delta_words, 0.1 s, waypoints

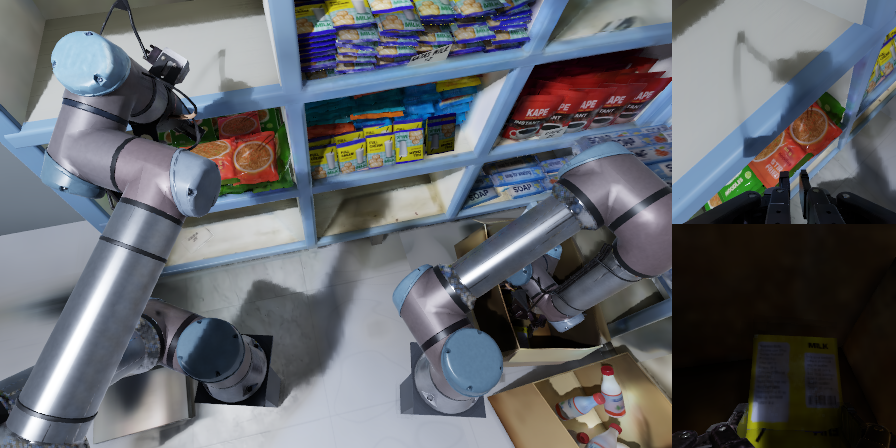R 556 1278 316, -12 81 -58, -99 -5 13, 82. L -293 595 544, 1 88 47, 85 24 -47, 12. Camera 1346, 0 87 49, 100 0 0

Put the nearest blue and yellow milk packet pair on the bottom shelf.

R right 1 up 1 near 1 tipaway 0 close 12 L left 1 near 1 tipaway 0 close 1
